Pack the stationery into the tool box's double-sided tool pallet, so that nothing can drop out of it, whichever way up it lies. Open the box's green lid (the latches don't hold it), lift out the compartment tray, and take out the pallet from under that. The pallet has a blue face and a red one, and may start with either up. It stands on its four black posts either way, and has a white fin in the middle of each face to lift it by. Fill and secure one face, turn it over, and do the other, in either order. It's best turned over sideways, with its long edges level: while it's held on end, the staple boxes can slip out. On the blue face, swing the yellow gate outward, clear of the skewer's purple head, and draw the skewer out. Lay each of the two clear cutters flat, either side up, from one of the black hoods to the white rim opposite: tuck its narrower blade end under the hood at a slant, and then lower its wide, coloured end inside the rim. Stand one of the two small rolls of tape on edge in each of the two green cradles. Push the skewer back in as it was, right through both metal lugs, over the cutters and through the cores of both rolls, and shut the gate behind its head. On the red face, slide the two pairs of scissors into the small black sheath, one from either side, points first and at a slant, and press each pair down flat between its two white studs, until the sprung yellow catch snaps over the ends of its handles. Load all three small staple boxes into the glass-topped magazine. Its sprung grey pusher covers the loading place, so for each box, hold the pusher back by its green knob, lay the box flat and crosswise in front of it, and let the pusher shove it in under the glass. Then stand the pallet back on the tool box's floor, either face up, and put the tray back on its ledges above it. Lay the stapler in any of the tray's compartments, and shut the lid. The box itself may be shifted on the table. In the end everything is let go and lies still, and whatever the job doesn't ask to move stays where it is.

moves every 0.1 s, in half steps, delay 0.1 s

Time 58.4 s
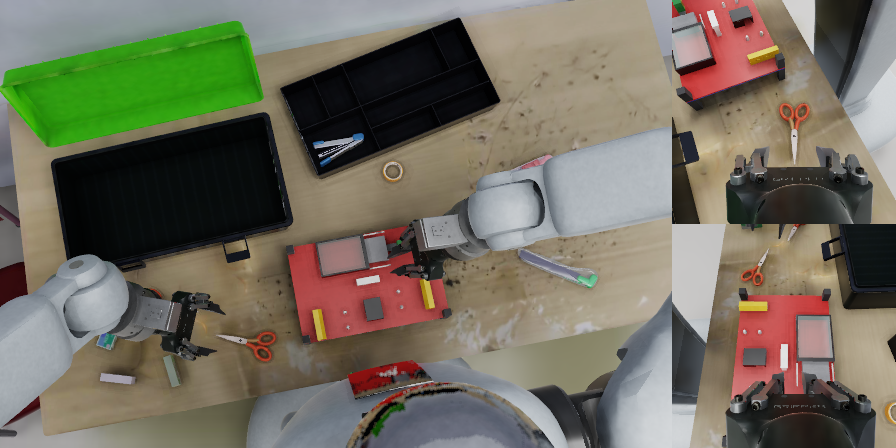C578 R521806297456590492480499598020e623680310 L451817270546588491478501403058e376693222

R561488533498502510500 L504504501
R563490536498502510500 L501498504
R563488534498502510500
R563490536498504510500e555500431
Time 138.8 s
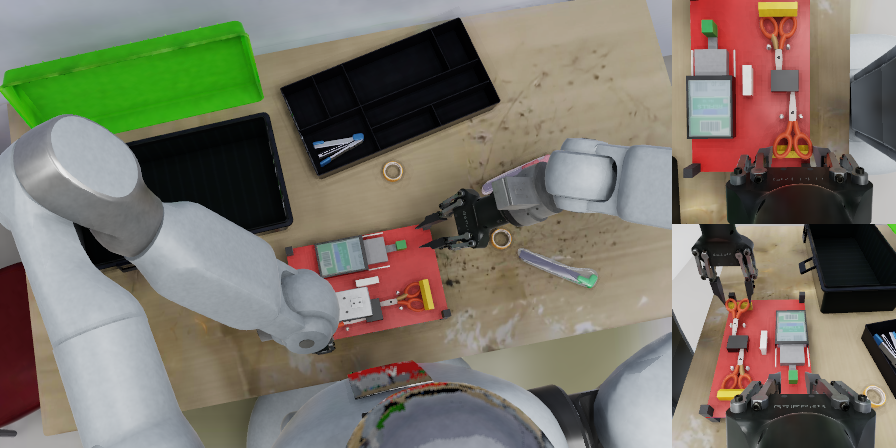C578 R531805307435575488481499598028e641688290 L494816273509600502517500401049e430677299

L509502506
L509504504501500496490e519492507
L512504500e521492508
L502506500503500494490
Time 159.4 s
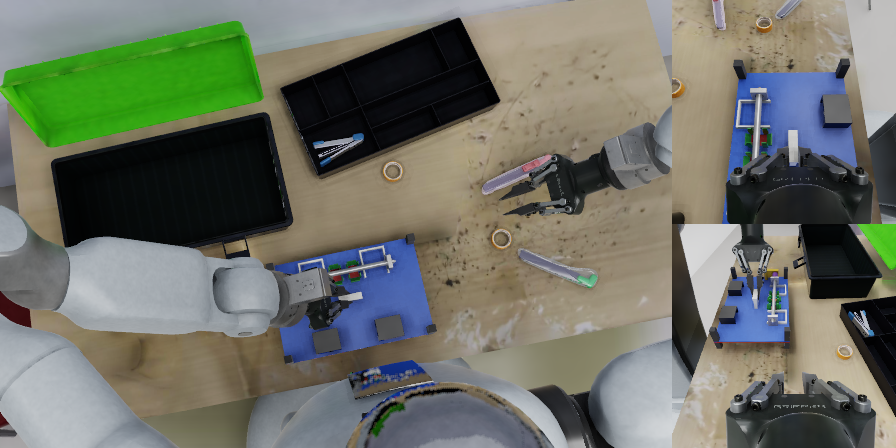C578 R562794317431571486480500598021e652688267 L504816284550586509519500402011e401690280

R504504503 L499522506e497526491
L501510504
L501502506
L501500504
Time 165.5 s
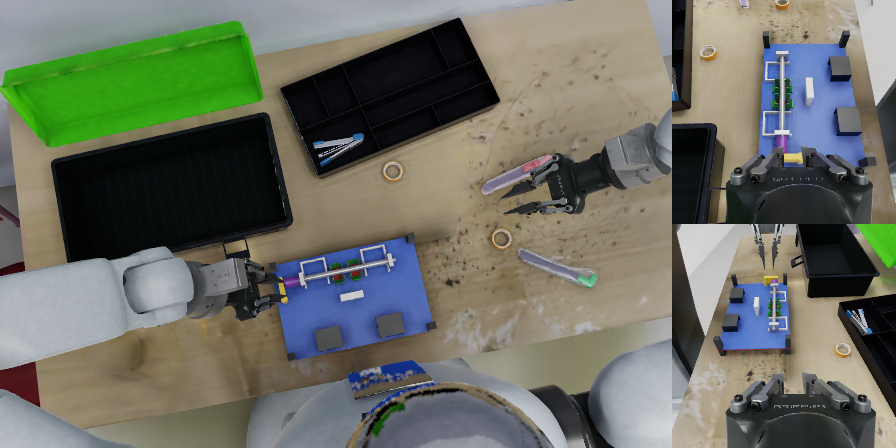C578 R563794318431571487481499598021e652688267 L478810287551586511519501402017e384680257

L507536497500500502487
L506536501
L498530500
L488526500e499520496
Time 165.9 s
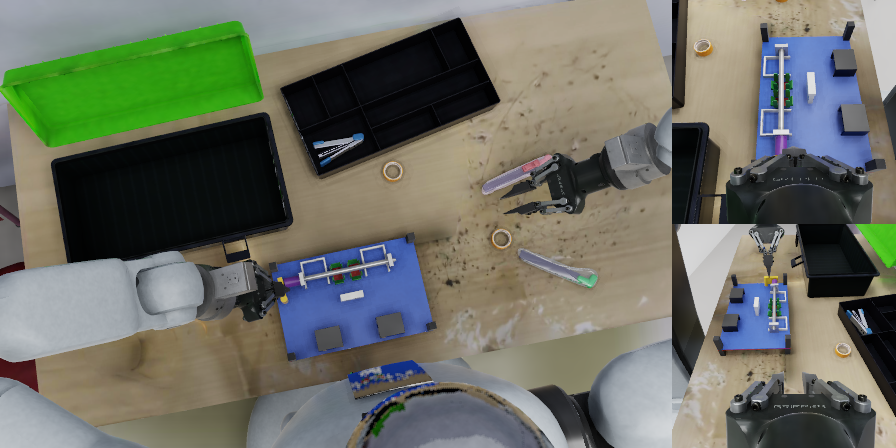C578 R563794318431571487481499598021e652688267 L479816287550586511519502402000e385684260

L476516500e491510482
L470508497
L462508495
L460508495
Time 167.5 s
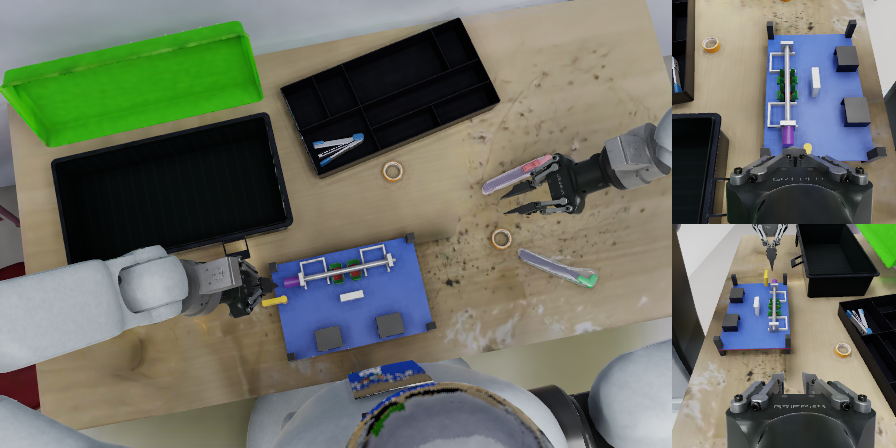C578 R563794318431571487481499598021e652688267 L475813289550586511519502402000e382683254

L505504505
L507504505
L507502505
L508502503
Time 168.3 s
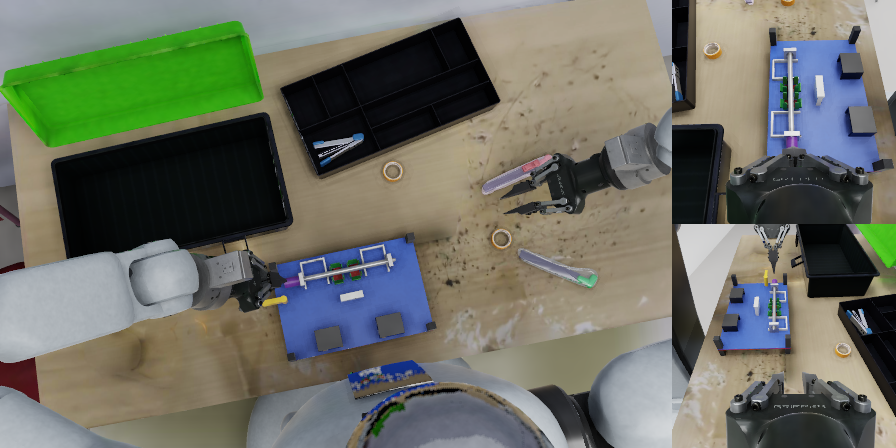C578 R563794318431571487481499598021e652688267 L478813291550586511519502402000e384684257

L496504497
L498504498
L498502498
L498502498
L498502498
L498502498
L498502498
hold
L504510501498498500527
L510516502498498500527
L508522503500500500521
L506522503502500500506
L502514502
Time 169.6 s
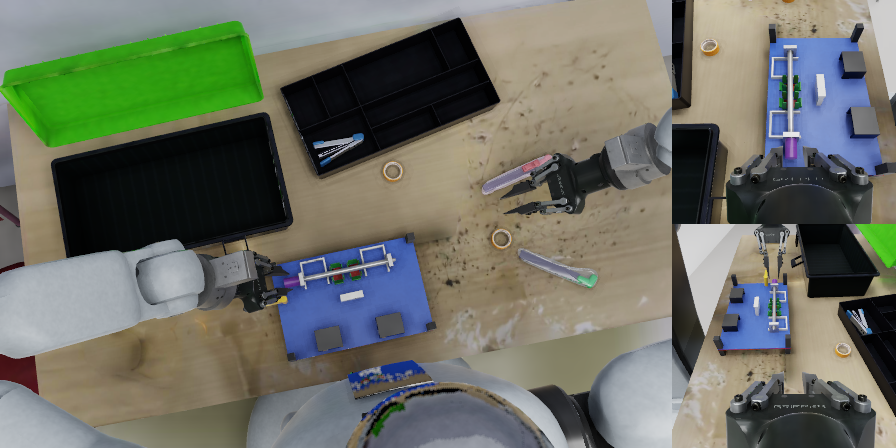C578 R563794318431571487481499598021e652688267 L479816291550586511520501402025e385686259

L502512502
L501512504
L502514502
L502508502
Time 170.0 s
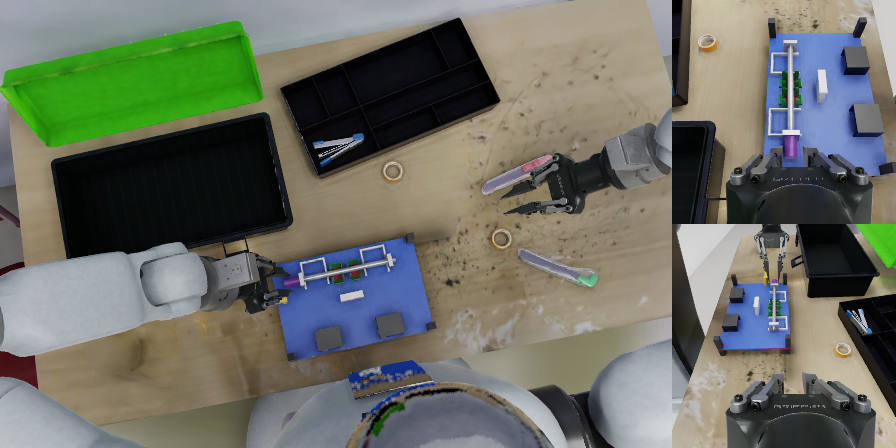C578 R563794318431571487481499598021e652688267 L480819291550586511520501402025e386688261

L502508502
L502510502
L502512502
L500512502
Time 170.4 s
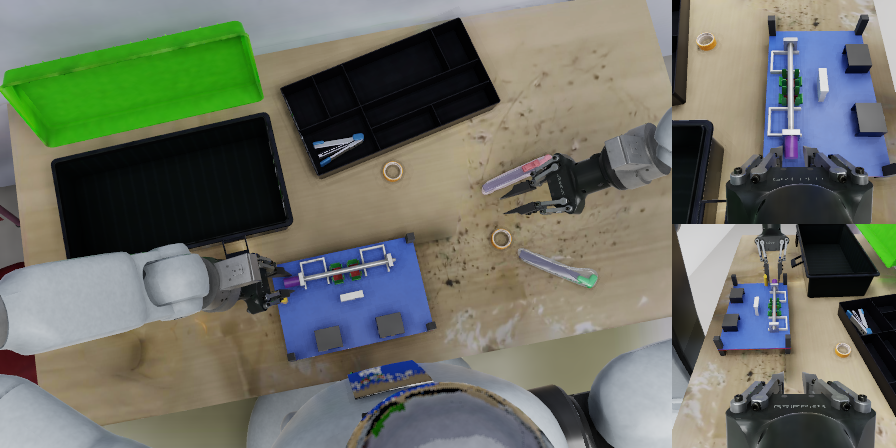C578 R563794318431571487481499598021e652688267 L480821291550586512520501402025e387689262

L500508500
L500504498
L500504498e497508493
L500504498e497508493
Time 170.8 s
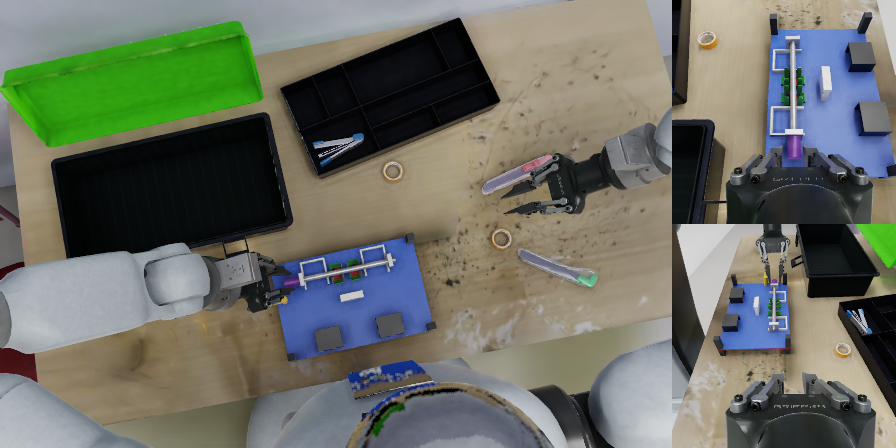C578 R563794318431571487481499598021e652688267 L480822292550586512520502402025e387690262

L496502497
L496502497
L496502497
L496502497
L496504497
L496502497
L496502497
L496502497498500500474
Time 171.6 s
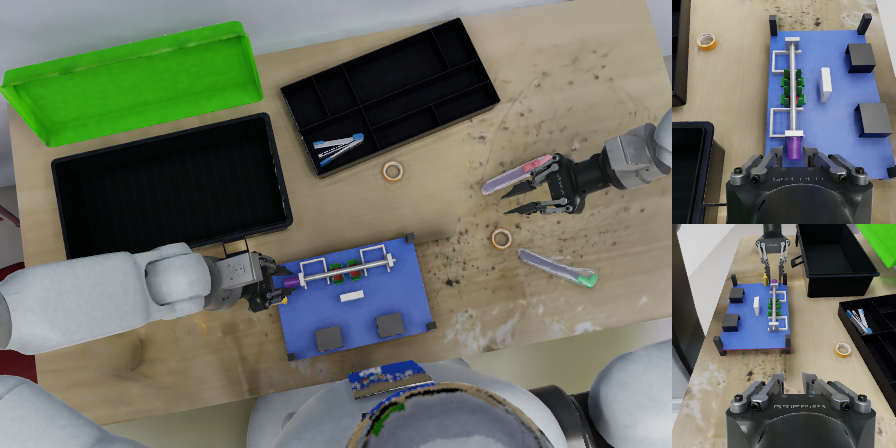C578 R563794318431571487481499598021e652688267 L481822292550586512520502402025e387690261

L496502497498500500474
L496502499500500500484
L498502500500500500485
L498502500500500500485
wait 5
L474500495
L451500491
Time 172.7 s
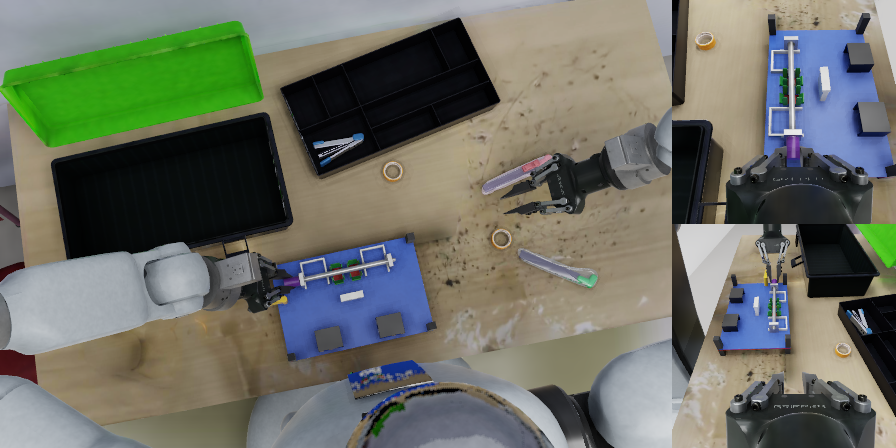C578 R563794318431571487481499598021e652688267 L480822291550586511520501402016e386690260

L429500487
L423500486
L419500486e468488427
L419498486e471492424
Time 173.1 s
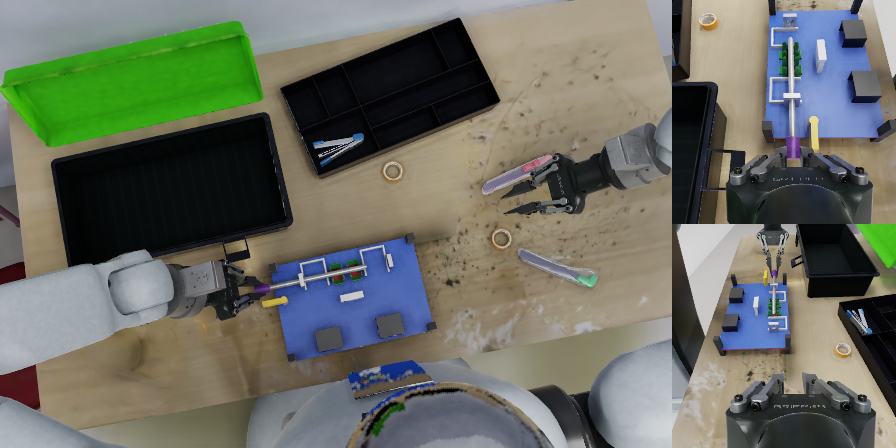C578 R563794318431571487481499598021e652688267 L466822288550586511519501402016e382687251

L419498486
L423498488
L421498488
L419498488
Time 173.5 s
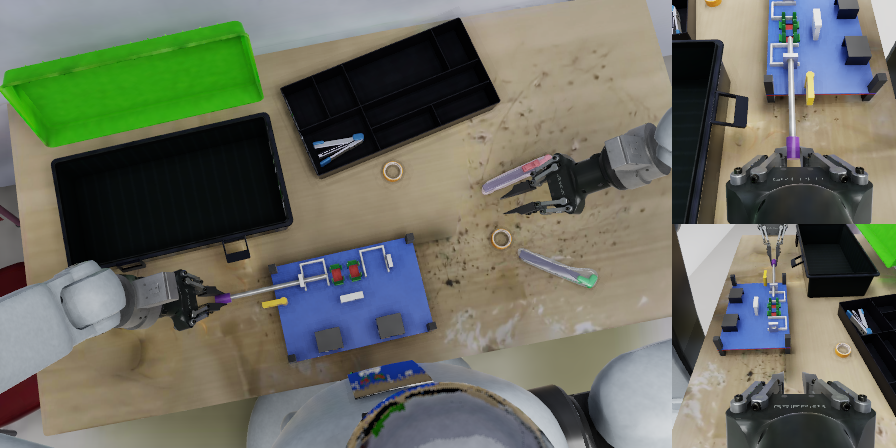C578 R563794318431571487481499598021e652688267 L450822284550586511519501402016e377685238

L438498493e491500450
L460500497e494504464
L475496502
L474496499
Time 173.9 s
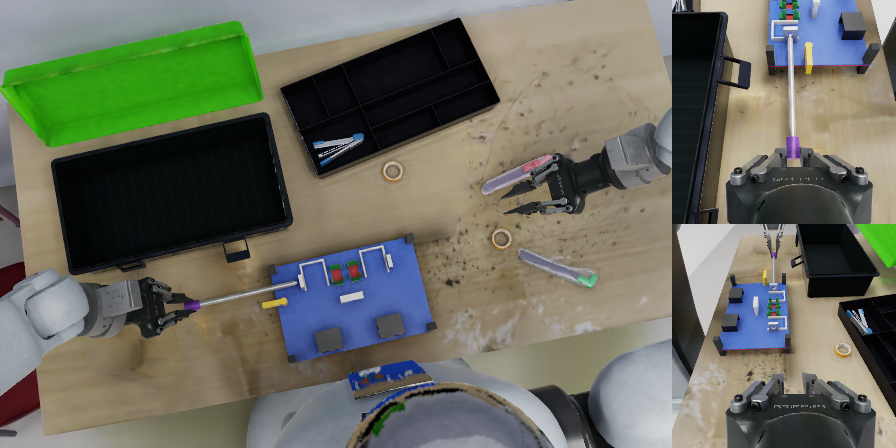C578 R563794318431571487481499598021e652688267 L439822281550586510520500402016e375684230

L483496503
L495498505
L501498504
L501498504
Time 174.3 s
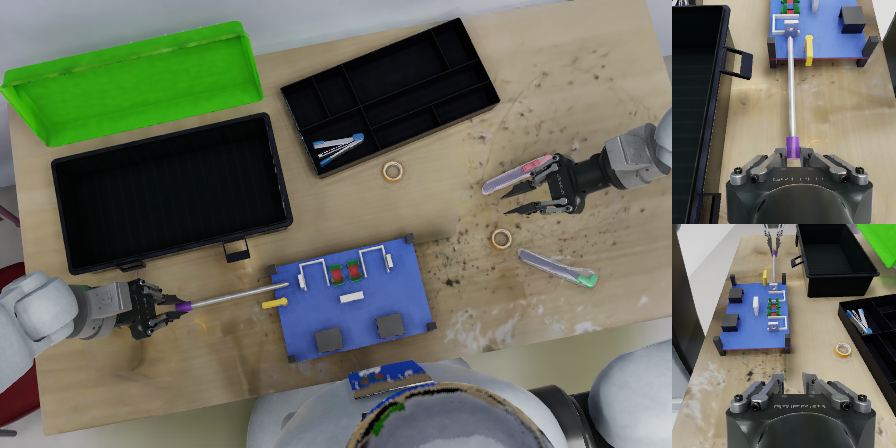C578 R563794318431571487481499598021e652688267 L436822281550586511520501402016e375683228

L503496505
L504496503
L504496503
L504496503
L504498503
L504498503
L504498503
L504498503
L502498502
L502498502
L502498502
L502498502
L502498502
L502498502
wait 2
R480514509519482487531
R460528517537464474531
R433520523543454475523
R433520521543452475507
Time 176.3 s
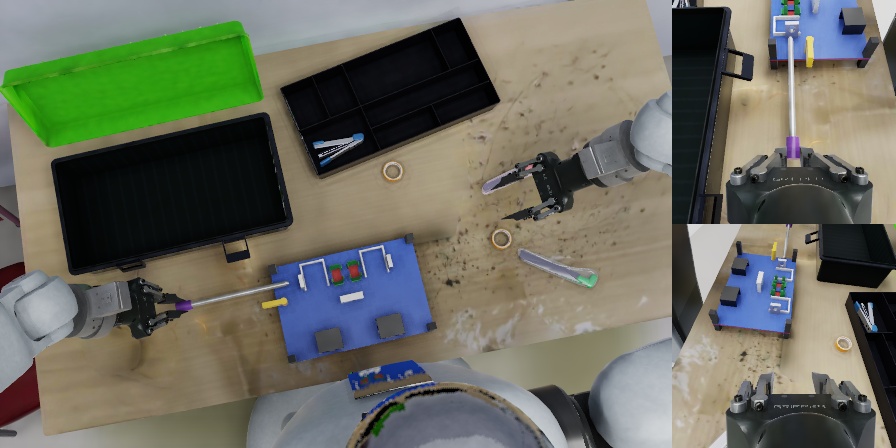C578 R560800320443582490465487593048e651690271 L436822281550586511520501402016e375683228

R438522519543454475500
R436522517543454475500
R437526513541454475500
R437526513541454473500
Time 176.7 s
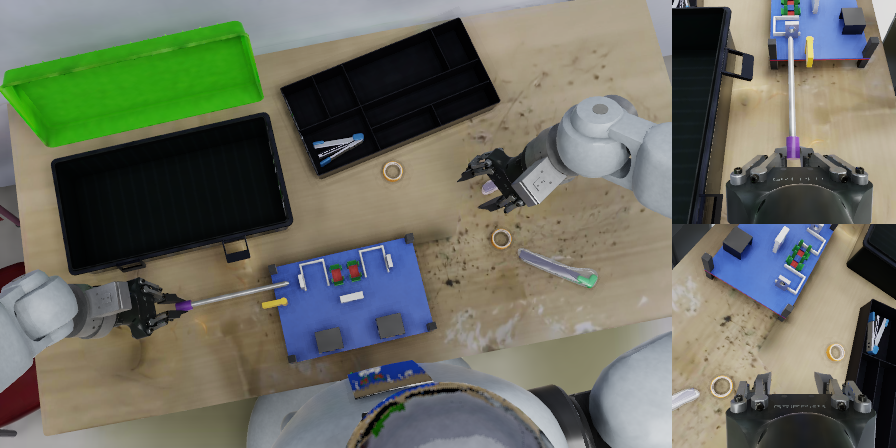C578 R551806326463593503433472569052e645696281 L436822281550586511520501402016e375683228

R439528511541454473500e452554554
R437528509539454474500e446558553
R438532507539456474500
R439532509539454473500
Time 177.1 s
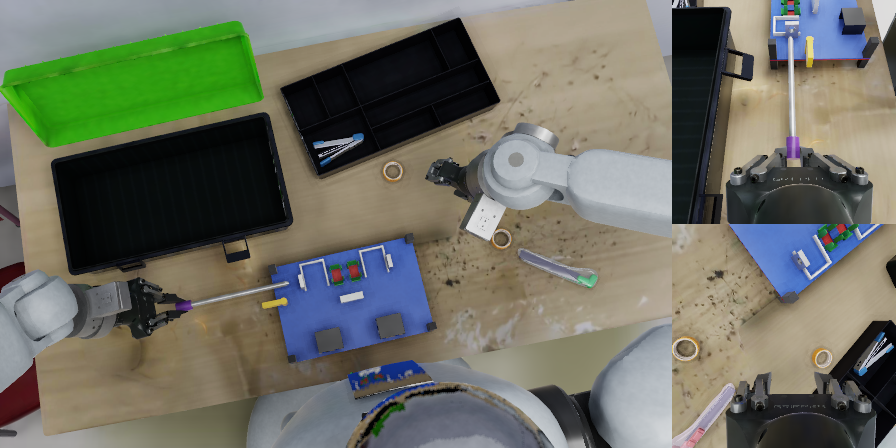C578 R541812332479595524410472534052e635706292 L436822281550586511520501402016e375683228

R442534504538454470500
R443532510540456471500
R449530511535460476500
R458528509530464479500e439540526
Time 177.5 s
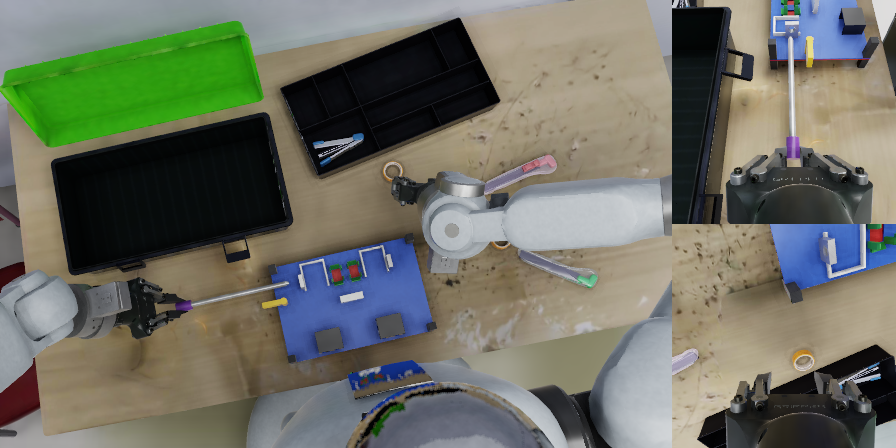C578 R531817336487589544401486501052e622714302 L436822281550586511520501402016e375683228

R474522508523476484500e457532513
R482520497512486488500
R492510499505492495500
R496504499
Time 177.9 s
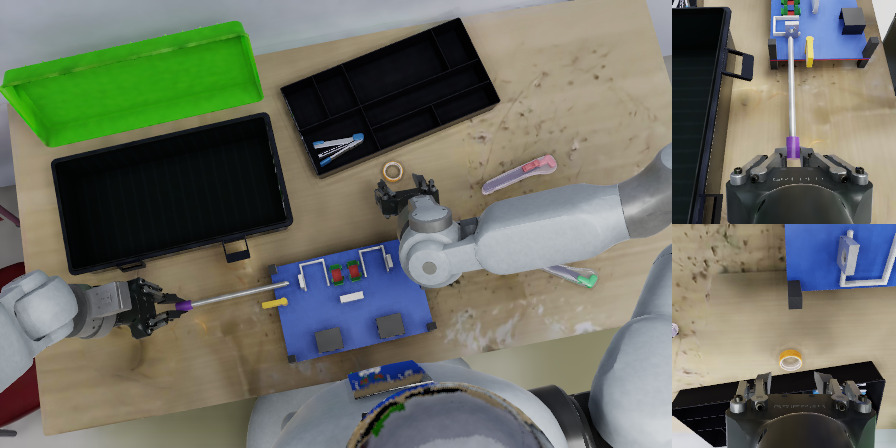C578 R525821338488582556402499481052e612720306 L436822281550586511520501402016e375683228

hold
hold
hold
R498510520
R498520536
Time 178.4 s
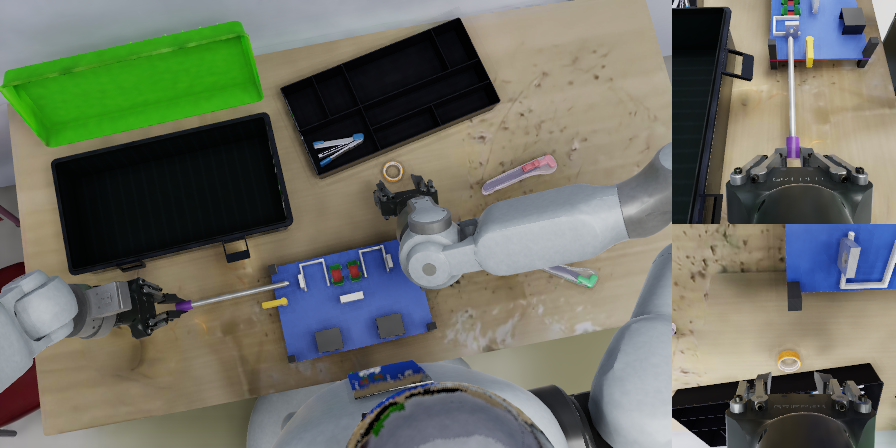C578 R525821337488582556402499480052e612720307 L436822281550586511520501402016e375683228

R499516530
R497514526
R494518523
R498518522
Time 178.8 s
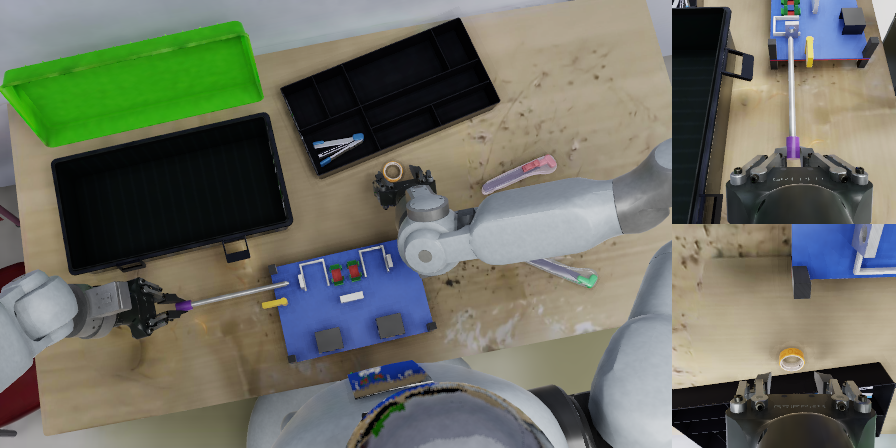C578 R525825343488582557402499479052e611720307 L436822281550586511520501402016e375683228

R498518512
R498518502
R496518499
R496510499
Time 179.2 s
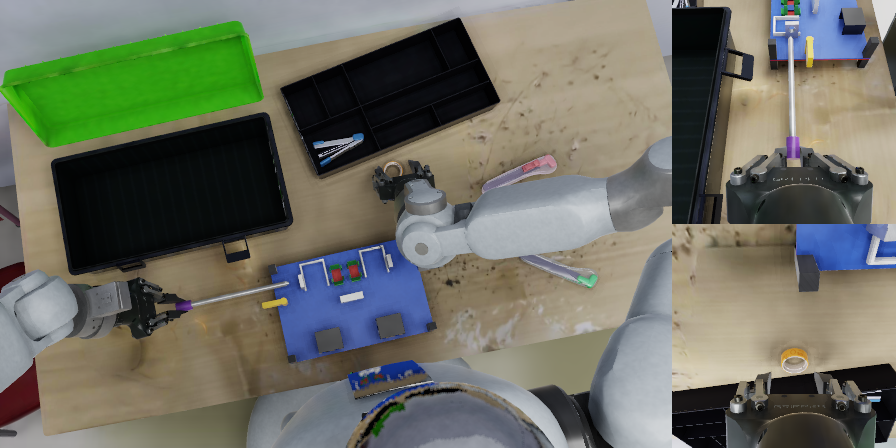C578 R524829346488581557402500480052e610721307 L436822281550586511520501402016e375683228

R498510498
R498510498
R498514498
R498514498
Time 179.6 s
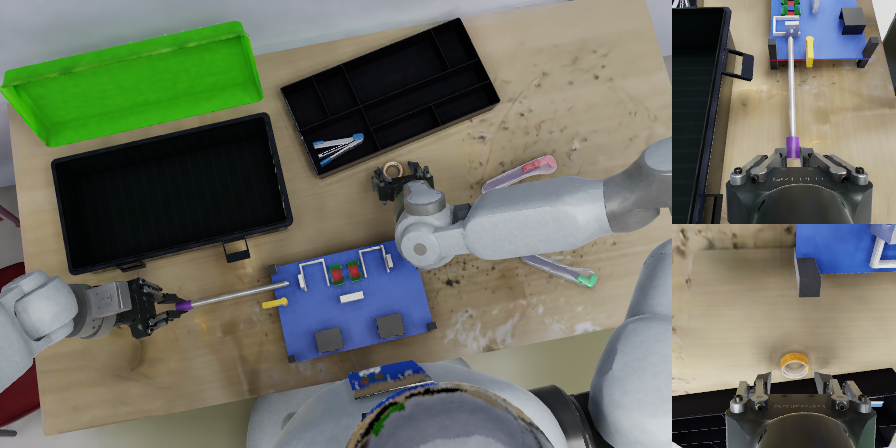C578 R524831346488582557402499480052e609722307 L436822281550586511520501402016e375683228

R498510498
R499506496
R496502497
R496502497
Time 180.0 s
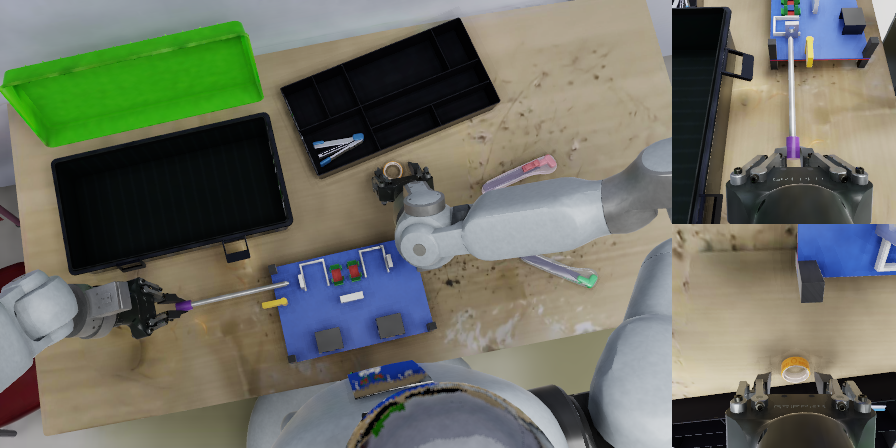C578 R525832346488582557402500480052e609723307 L436822281550586511520501402016e375683228

R496502497
hold
R496500497
hold
R500500498500502500460
R500500498500502500460
R498500498500500500460
